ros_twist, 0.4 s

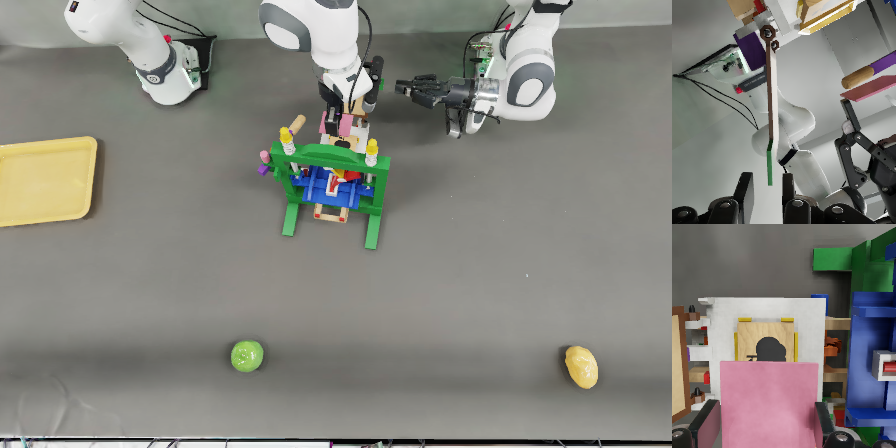R 287 7 224, 5 -3 -100, 98 -18 5, 61. L 187 167 221, -18 -98 -1, 89 -16 42, 20. Camera 827 39 1061, -32 -4 -95, 0 100 -4

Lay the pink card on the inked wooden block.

right_twist: {linear: {x: 0.005, y: 0.001, z: -0.083}, angular: {x: 0.00, y: 0.00, z: 0.00}}
right_gripper: {position: 0.021}
left_twist: {linear: {x: 0.000, y: 0.000, z: 0.000}, angular: {x: 0.00, y: 0.00, z: 0.00}}
left_gripper: {position: 0.020}
